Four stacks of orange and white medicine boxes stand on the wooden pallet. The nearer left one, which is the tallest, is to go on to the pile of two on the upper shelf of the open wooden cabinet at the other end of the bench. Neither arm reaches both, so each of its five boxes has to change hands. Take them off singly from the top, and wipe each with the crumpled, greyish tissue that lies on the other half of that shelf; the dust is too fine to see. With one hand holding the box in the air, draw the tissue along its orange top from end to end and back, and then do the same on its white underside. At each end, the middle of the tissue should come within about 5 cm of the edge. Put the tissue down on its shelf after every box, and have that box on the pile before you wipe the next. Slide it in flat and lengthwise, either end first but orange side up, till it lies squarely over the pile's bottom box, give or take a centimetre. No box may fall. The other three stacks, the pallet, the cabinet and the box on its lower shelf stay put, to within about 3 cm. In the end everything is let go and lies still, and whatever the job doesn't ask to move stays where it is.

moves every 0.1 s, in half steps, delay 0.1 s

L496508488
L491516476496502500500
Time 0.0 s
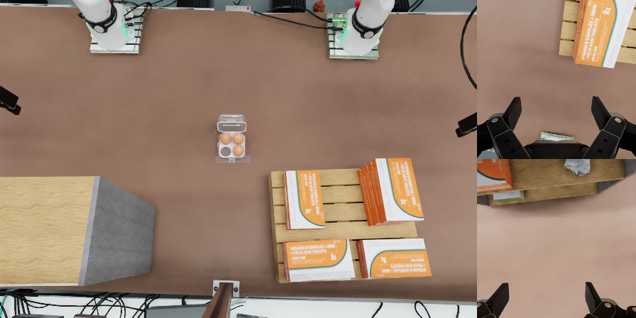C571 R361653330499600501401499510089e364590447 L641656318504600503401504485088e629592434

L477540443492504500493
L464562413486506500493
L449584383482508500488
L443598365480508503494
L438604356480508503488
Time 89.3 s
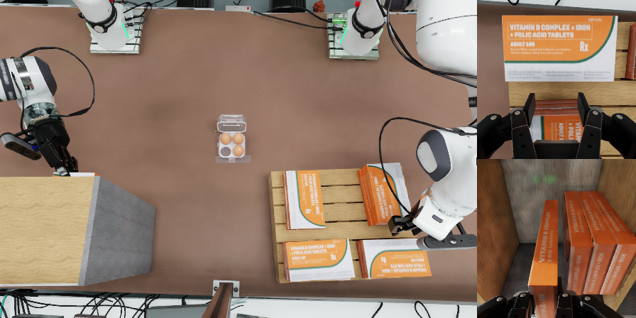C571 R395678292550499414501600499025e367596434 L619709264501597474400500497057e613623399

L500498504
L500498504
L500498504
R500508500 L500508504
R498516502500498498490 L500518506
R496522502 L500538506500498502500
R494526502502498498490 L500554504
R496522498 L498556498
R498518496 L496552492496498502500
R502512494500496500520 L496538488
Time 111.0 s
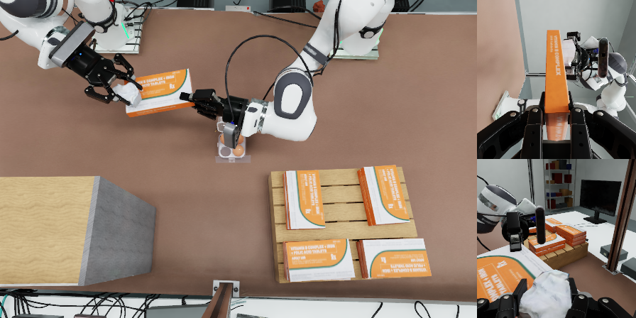C571 R433667349581532452449501414052e360587481 L462673351403498525501400499027e593614415

R462348501 L500516494
R468346501 L498530494498496492490
R480386513498498498490 L494538498542496481490
R484426518 L494540498547496479490
R491454524502494498490 L494534500581498472490
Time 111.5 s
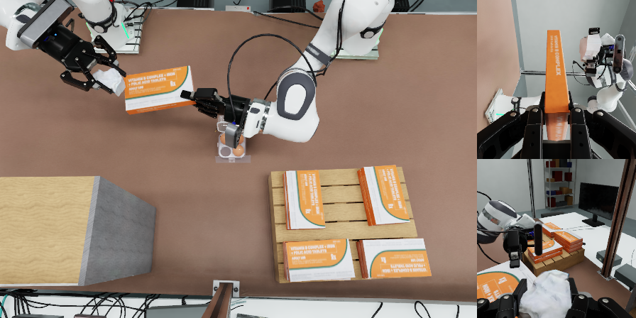C571 R429649347581534452449500414052e358589488 L463671351403497525499401486026e594613415

R491466524502494496490 L494528500567498476490
R495464534502484496490 L496524498587500472490
R497466544502474498490 L498524496605500469490
R501466558502460498490 L498524496623500463490
R504464564502450498490 L498526496631500461490
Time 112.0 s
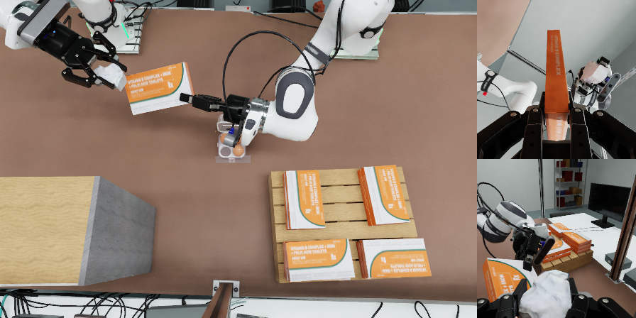C571 R430649352586534462460500408052e358589487 L463671351403498525484428432026e594613415

R508466564500444498490 L498526496635500461490
R508470562500442500490 L496526496635500461490
R507476552500448500490 L496526496635500461490
R507480546500452502490 L496528496637500460490
R505482536500464502490 L496528496637500462490
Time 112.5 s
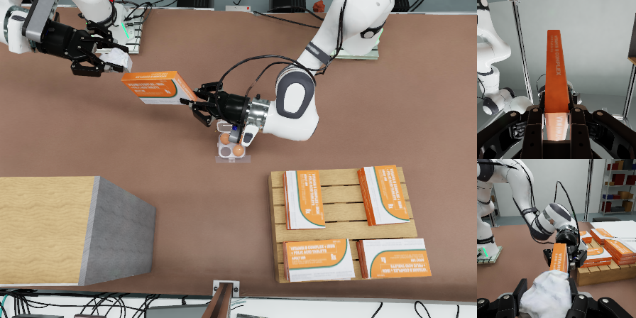C571 R433647362594532490489501401052e357588482 L463671351403498525475504403026e595613414

R501480528498472504490 L496528496637500462490
R498502518498482504490 L496530496637500462490
R496524512498488504490 L496530496637500460490
R500578504500492502490 L496530496639500460490
R498564506500494502490 L496530496603500469490
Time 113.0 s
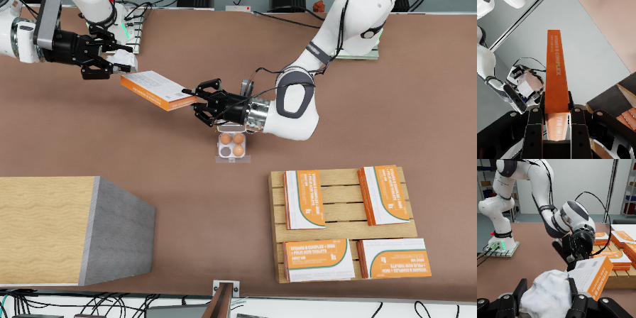C571 R435651364594533502502500400052e359587474 L463671351403498525484583446026e596613413

R502598498 L496530496605500469490
R502560496 L496530494577500476490
R504550494 L496528494552500485490
R504544494 L496522496524500493490
R502524498 L492512498512500498490
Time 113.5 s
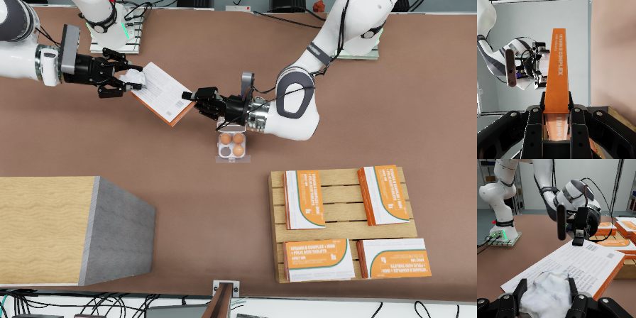C571 R436668363594534505505501400052e362587464 L464674351403500525500600496026e597614413

R500512502 L490502500506500500490
R498502504 L488494502
R496496504 L488488502
R512500492 L488488502
R523504479 L490488500
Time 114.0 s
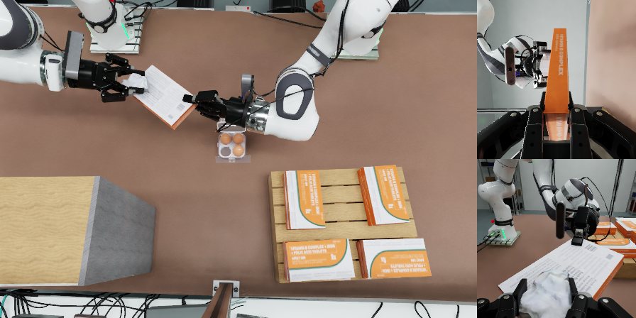C571 R436671362594533505505500400052e363587461 L464676351403502524501600500026e597614412

R547508457 L492490498
R568512434 L494492496
R582516420 L496494496
R590518412502498506490 L498496498
R592516408504498506490 L498496502
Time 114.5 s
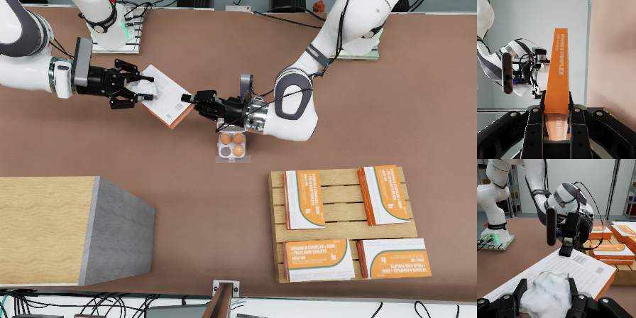C571 R445670355595531503504499400052e366588455 L463675350403501524501600500026e597615412

R592514404504500506490 L498494504
R578510414504502506490 L498490504
R566506424504502506490 L498490504
R541504447504502506490 L498490506
R521502465504502506490 L498490506
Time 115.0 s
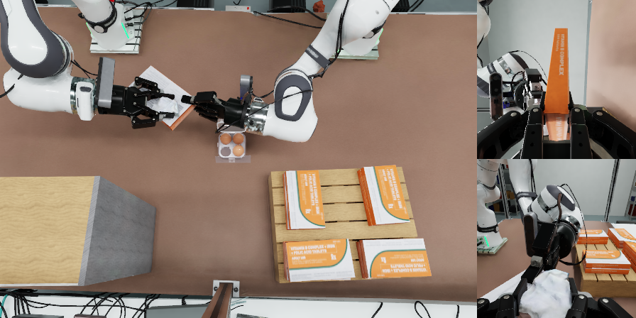C571 R460669341595532505506499400052e373592443 L463676350403501524501600500026e596615411

R496500490504504504490 L500492506
R476500511504504504490 L500494504
R445500541504504504490 L502498502
R418498568504504504490 L502498502
R390502593504504506490 L504500500
